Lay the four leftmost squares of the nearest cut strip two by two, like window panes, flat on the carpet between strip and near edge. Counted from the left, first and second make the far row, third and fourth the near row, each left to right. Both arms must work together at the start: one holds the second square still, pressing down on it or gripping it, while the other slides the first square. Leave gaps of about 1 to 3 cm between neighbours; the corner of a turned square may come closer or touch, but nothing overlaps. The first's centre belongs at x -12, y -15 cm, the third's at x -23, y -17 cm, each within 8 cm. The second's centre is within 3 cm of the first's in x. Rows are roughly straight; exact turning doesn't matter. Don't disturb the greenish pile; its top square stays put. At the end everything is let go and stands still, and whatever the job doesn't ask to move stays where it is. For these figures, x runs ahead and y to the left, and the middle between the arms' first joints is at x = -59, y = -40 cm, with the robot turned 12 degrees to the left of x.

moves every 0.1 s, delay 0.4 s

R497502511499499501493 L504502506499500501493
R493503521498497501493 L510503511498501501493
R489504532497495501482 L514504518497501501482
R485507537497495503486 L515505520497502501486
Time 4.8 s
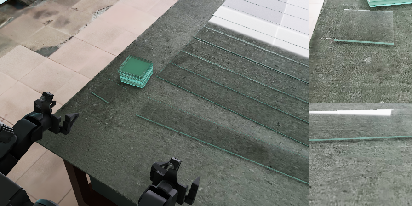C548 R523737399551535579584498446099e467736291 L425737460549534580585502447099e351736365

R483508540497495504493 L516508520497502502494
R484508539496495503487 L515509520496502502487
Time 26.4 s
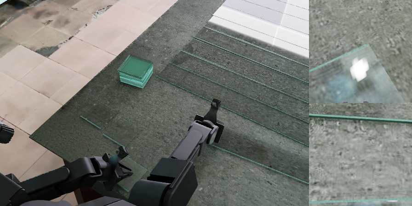C548 R554754456539559571587501452009e509702353 L482756408571561535544500410009e373737374

R471514479 L471514523501499504500
R468513474499497500500 L462514528501498504500
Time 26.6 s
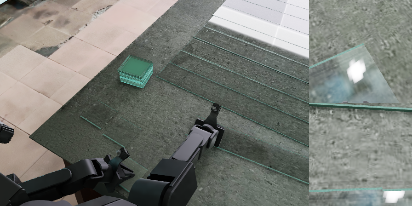C548 R555757456539558571587501451009e509702354 L484757407572560534543499410009e373737375

R478514475 L465514527501497504500
R480514473497499500500 L466515521500498504500
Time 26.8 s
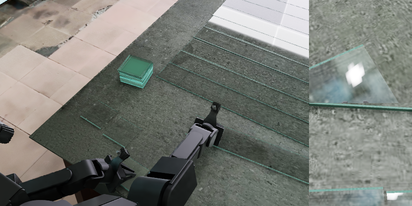C548 R553757456539559571587501451009e508703354 L484757407574559534543499410009e373737375

R475515470495499501500 L465514520499499504500
R477515474497498500500 L466514520499498504500
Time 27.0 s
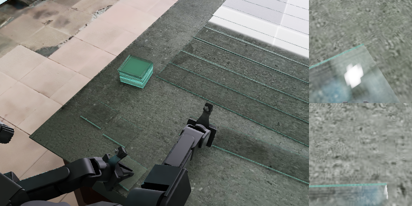C548 R546757455538559572588501453009e506709349 L481757410574558534542499409009e370737377

R476515474497498500500 L464514523500498505500
R472515470496498500500 L463514521499498504500
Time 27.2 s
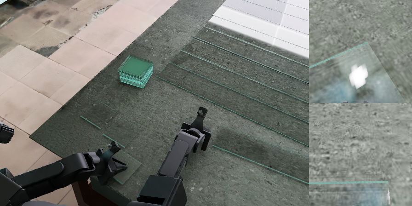C548 R542757452537558573589502453009e504714343 L477757414573558535543500410009e366736379

R476515474497498500500 L465514520500498504500
R475515474496498501500 L465514520500498505500
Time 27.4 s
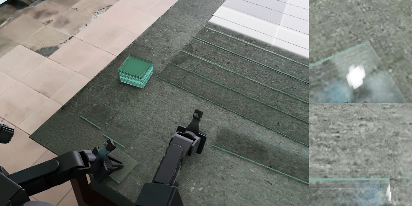C548 R537757448537559572589502454009e502717339 L473757417574558535543499410009e362736380

R471515471495498501500 L463515520499498505500
R474515474497498500500 L465514520499498505500
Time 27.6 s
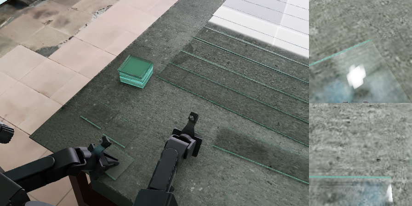C548 R533757445536559572589501454009e500720335 L469757419574558535543499410009e359735381

R474514474497498500500 L464515521499498505500
R471514471495498501500 L463514521499498504500
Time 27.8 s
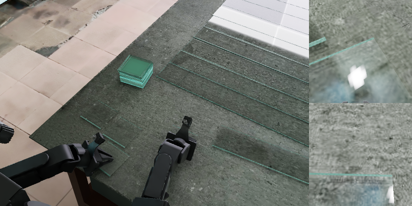C548 R529757442536559573589502455009e498723330 L464757422574558536544500410009e355734382

R474514474496497501500 L465514519500498505500
R474513475497497500500e485511476 L464515520500498505500
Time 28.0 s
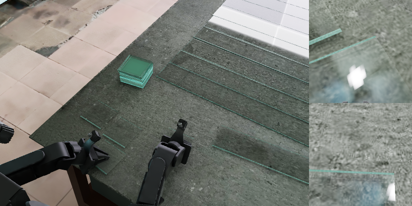C548 R524757438535559573589501455009e496725327 L460757425573558536544500410009e351733383

R472513471496498500500e482511473 L464514519498498504500
R474513475497499503500 L466515519499498505500
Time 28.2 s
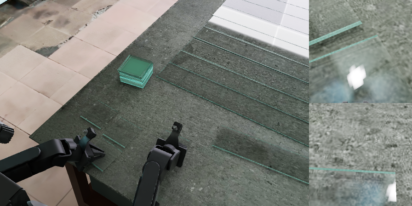C548 R520757435535559572589501455009e494727324 L457757428574558536544499410009e348732385

R473512475497499502500 L465514520500498506500
R469512473497499501500 L465514519498498505500
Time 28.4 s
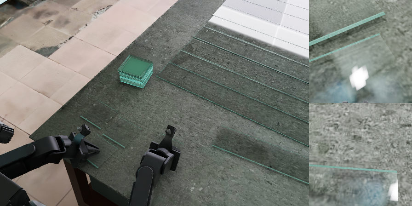C548 R515757432534560573590500457009e491729320 L452757431573557536545500411009e344730386

R468512478497498502500 L467514518499498505500
R466512479497497502500 L467514520500498505500
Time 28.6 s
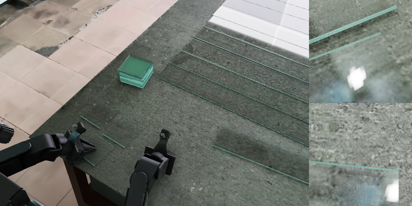C548 R511757428534560573591500458009e489731316 L448757433574557536545499411009e341729386

R464511476497497502500 L468514519498498505500
R466512479497497503500 L469514519499497505500
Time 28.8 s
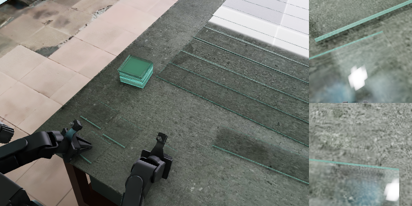C548 R508757424535560572590499457009e487732312 L445757435573557536545499411009e338728388

R466512479497497502500 L469514521499497505500
R463512476497497501500 L470514521498498505500
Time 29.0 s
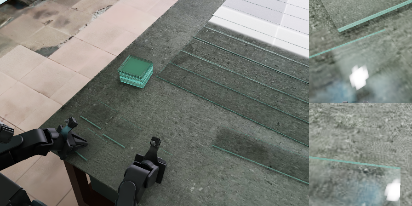C548 R504757421535560572590499457009e484733309 L441757438573557537545500411009e335726389

R465512479497497503500 L471514521499498505500
R464512479497497503500 L473514520499497505500
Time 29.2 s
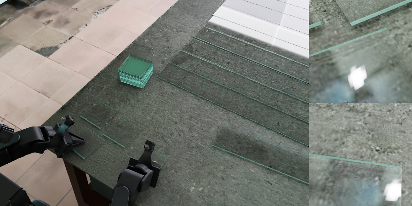C548 R499757417534560573591499458009e482734305 L438757440573558537545500411009e333725389

R463512477497498502500 L476514518499497505500
R465512479497497503500 L478514516499498505500
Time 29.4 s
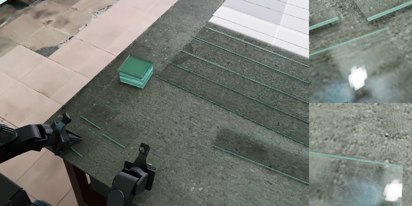C548 R495757414534560573591498459009e480735303 L436757442573557537545499411009e331723390

R468512484497497503500 L480507514499498505500
R473512485497498502500 L483501512499497505500
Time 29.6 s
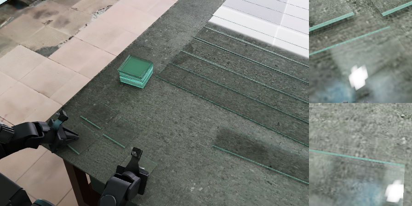C548 R490757411533560573591499460009e477735299 L433757445573557537545500411009e329722391

R476507488497498503500 L485490511499498505500
R484501491496498503500 L489479508500499503500
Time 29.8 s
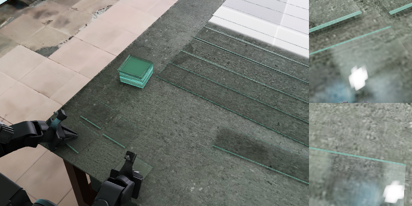C548 R485757408533560573592499460009e474736296 L432757446573557537545500411009e328721392

R491490494497498501500 L486475512502498501506
R493480496 L485476512502498499506
